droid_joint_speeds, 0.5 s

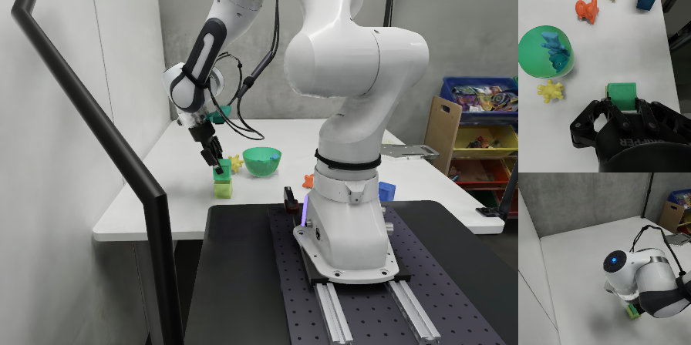R joints 19 43 17 -108 -39 127 -18, 480 263 105, -3 -39 -92, -99 13 -3, 48. Camera -608 197 555, 92 -5 -40, -5 -100 0

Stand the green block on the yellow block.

[0.00, -0.01, 0.00, -0.01, 0.00, 0.00, 0.01, 0.90]
